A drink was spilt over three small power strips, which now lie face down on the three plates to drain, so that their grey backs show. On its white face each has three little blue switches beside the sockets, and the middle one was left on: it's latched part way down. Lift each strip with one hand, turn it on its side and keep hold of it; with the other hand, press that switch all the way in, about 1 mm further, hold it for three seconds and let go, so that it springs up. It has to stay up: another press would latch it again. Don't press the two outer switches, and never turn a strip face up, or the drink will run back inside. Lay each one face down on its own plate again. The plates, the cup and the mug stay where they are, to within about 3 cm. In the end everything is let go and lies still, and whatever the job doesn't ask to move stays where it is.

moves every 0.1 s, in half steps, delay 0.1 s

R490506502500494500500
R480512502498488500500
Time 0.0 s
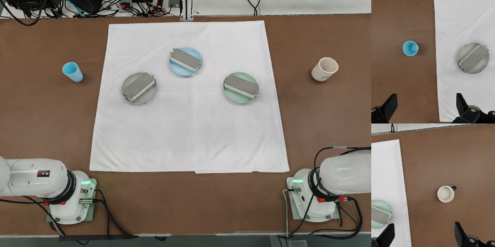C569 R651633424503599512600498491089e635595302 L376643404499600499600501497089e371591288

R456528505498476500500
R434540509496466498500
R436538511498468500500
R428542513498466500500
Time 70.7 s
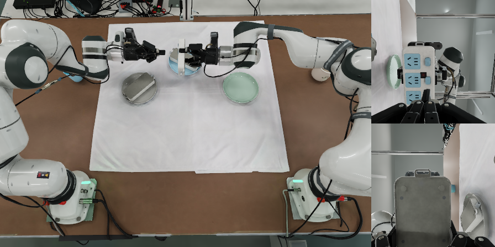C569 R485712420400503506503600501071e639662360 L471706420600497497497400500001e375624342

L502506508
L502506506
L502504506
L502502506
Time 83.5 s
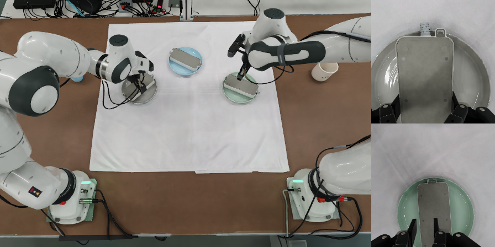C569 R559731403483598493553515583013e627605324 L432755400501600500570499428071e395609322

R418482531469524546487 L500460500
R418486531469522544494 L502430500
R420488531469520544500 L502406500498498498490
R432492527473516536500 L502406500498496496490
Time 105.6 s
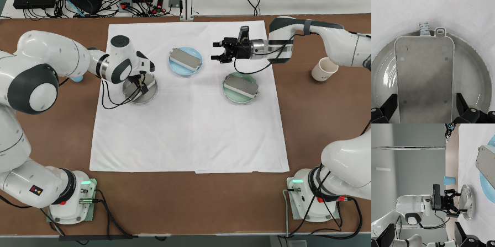C569 R521707422400501498501600500088e662650352 L432756401500600500570500428089e394610323

L498462502
L498418502
L498378500
L496354498
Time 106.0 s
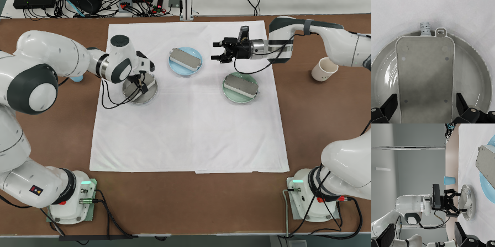C569 R521707422400501498501600500088e662650352 L432754401500600500570500428089e393609322

L496346494
L494374492
L494408490
L494446490
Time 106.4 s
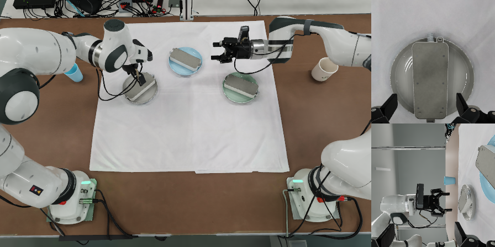C569 R521707422400501498501600500088e662650352 L432736402500600501570500428089e389602314

L496472490
L496484490
L496486490
L496486490
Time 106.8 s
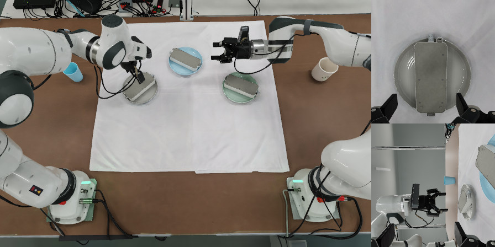C569 R521707422400501498501600500088e662650352 L432732402500600501570501429089e388601312

L496486492
L498486494
L500486496
L502486498
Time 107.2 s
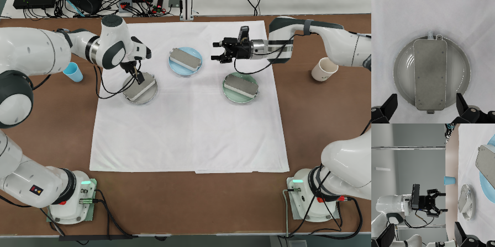C569 R521707422400501498501600500088e662650352 L432732401500600500570500429089e388600312

L502490500
L502496500
hold
L502504500
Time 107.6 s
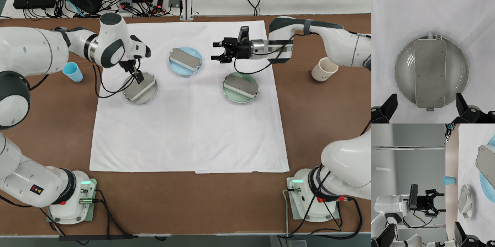C569 R521707422400501498501600500088e662650352 L432730401500600500570500429089e387600311

L502504500
L502504500
L502504500
L502504500
L502504500
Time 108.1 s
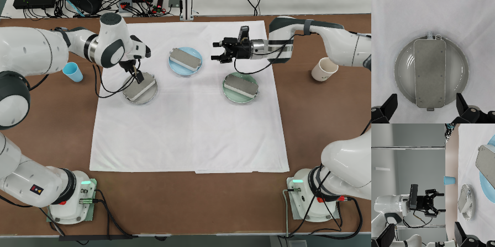C569 R521707422400501498501600500088e662650352 L432730401500600500570500428089e387600311

L502504500
L502504500
L502504500
L500504500
L500504500
hold
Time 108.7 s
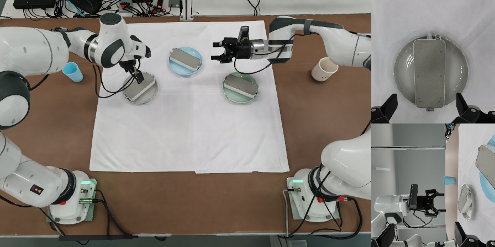C569 R521707422400501498501600500088e662650352 L432730400500600499570499428089e387600311

hold
hold
hold
hold
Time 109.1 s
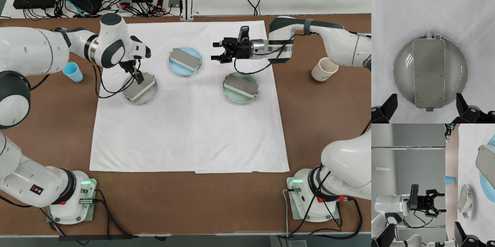C569 R521707422400501498501600500088e662650352 L432731400500600499570499428089e387600311

hold
hold
